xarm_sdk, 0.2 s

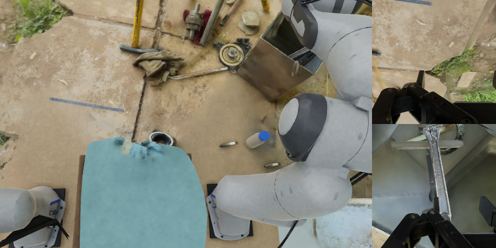R 582 -612 305, 6 -27 -96, 99 9 4, 56. L 348 411 388, 48 0 -88, 2 100 1, 87. Camera 27 -78 1029, 27 -11 -96, -3 -99 11
right.set_servo_cartesian([581.9, -611.5, 305.2, 177.6, 16.1, 94.6])
right.set_gripper_position(546)
left.set_servo_cartesian([348.1, 411.0, 387.9, 179.2, 28.5, 178.7])
left.set_gripper_position(849)

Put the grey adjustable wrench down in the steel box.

right.set_servo_cartesian([578.0, -599.2, 371.0, 177.9, 14.1, 94.7])
right.set_gripper_position(850)
left.set_gripper_position(850)
